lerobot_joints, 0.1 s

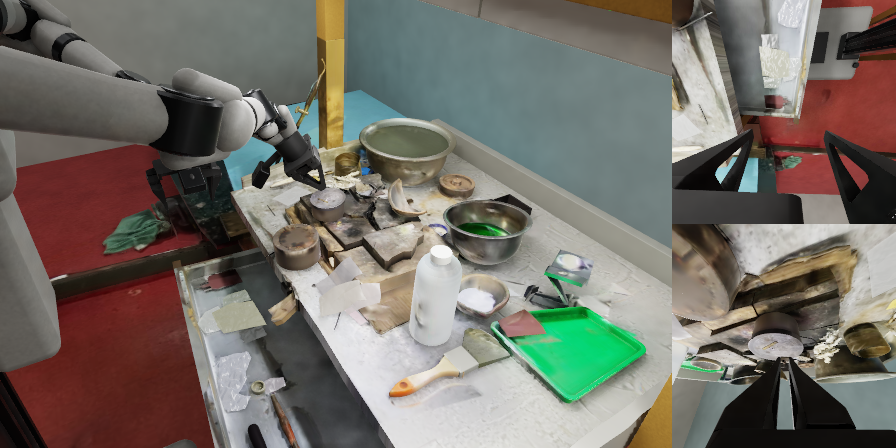R joints -71 2 -80 -70 -47 3 -69, 554 72 311, 50 -17 -85, 35 94 2, 10. L joints -55 72 -75 -141 -7 58 -57, 303 173 289, 0 -1 -100, -100 2 0, 89. Camera 149 -741 839, 39 72 -57, 88 -48 0
{"right_j1.pos": -70.9, "right_j2.pos": 2.4, "right_j3.pos": -79.7, "right_j4.pos": -69.6, "right_j5.pos": -46.9, "right_j6.pos": 2.8, "right_j7.pos": -68.6, "right_grip.pos": 11, "left_j1.pos": -54.5, "left_j2.pos": 72.1, "left_j3.pos": -75.4, "left_j4.pos": -141.4, "left_j5.pos": -6.7, "left_j6.pos": 57.6, "left_j7.pos": -56.9, "left_grip.pos": 99}

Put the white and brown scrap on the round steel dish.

{"right_j1.pos": -70.6, "right_j2.pos": 2.0, "right_j3.pos": -80.1, "right_j4.pos": -68.8, "right_j5.pos": -48.0, "right_j6.pos": 2.5, "right_j7.pos": -68.1, "right_grip.pos": 5, "left_j1.pos": -54.5, "left_j2.pos": 72.1, "left_j3.pos": -75.4, "left_j4.pos": -141.4, "left_j5.pos": -6.7, "left_j6.pos": 57.6, "left_j7.pos": -56.9, "left_grip.pos": 100}
